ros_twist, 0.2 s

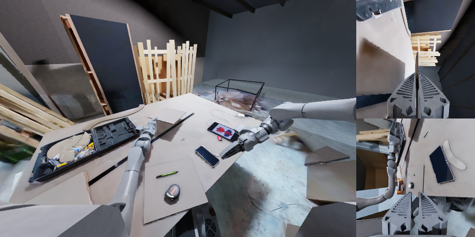R 227 -213 146, -25 83 -50, 14 -48 -86, 23. L 604 219 139, 99 -6 -11, 11 -5 99, 6. Base. Camera -114 28 612, 84 0 -55, 0 -100 -1

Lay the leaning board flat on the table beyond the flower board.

right_twist: {linear: {x: 0.000, y: 0.000, z: 0.000}, angular: {x: 0.00, y: 0.00, z: 0.00}}
right_gripper: {position: 0.024}
left_twist: {linear: {x: 0.000, y: 0.000, z: 0.000}, angular: {x: 0.00, y: 0.00, z: 0.00}}
left_gripper: {position: 0.000}
cmd_vel: {linear: {x: 0.035, y: 0.004}, angular: {z: -0.10}}
